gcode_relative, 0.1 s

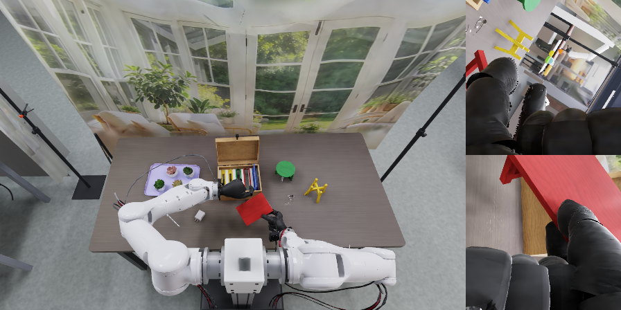R 325 -109 131, 69 67 27, -51 18 84, 3, tips 20 -135 188, 18 -152 184, -2 -123 118, 10 -123 107, 24 -120 99. L 416 -36 217, 33 -62 -71, -6 -76 64, 20, tips -18 125 195, -18 154 193, -28 122 116, -12 121 111, 6 120 103. Camera -180 16 1365, 57 1 -82, -1 -100 -2

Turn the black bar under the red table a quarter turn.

T1 G91 G1 X0.7 Y-6.3 Z2.9 A-3.7 B-4.7 C3.6 S0.0
T2 G91 G1 X-18.4 Y7.3 Z9.2 A-6.3 B0.5 C-1.3 S25.0
T2 M100 (thumb) -1.0 -1.1 0.5
T2 M100 (index) -0.6 1.2 0.6
